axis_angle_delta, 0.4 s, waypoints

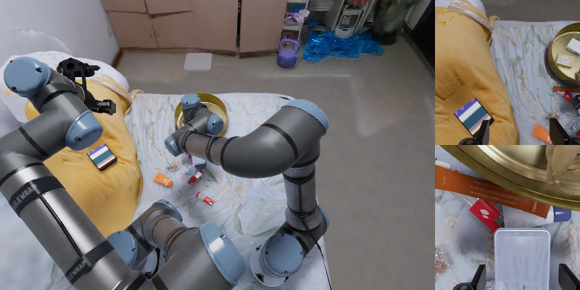R 461 46 62, -19 -4 -98, 18 -98 1, 76. L 372 323 467, 48 3 -88, 4 -100 -1, 65. Camera -133 -48 1048, 55 0 -83, 1 -100 0

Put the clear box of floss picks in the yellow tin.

right position: -0.2 -0.1 -1.0; rotation: 0.00 0.00 -1.00 0.5; gripper: 3.6
left position: 0.0 0.0 0.0; gripper: 6.5
